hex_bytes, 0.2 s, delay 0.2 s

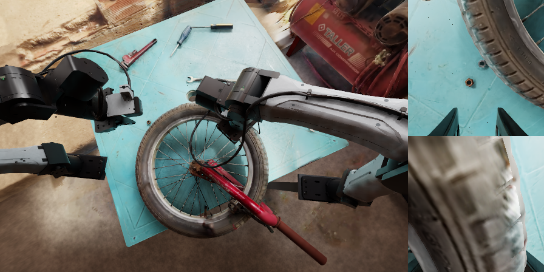R 77 533 163, 8 99 10, 71 -13 70, 60. L -238 489 183, 37 92 14, 16 9 -98, 31. Camera 625, -5 97 24, 100 5 0

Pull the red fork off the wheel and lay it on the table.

8008008008008008008818D68968377B182E87FA01
